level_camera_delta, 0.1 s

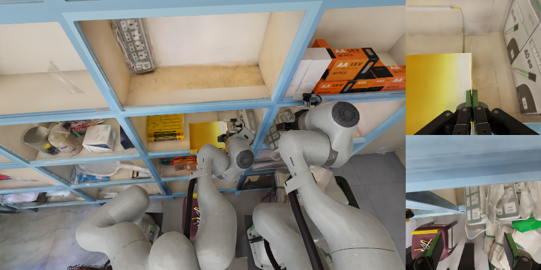R 356 712 468, 2 89 46, 100 -2 -2, 87. L 119 896 559, -7 67 74, 100 1 9, 3. Camera 984, -1 85 53, 100 1 0

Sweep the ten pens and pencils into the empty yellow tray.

R500500500500500500501 L493496467503501500497
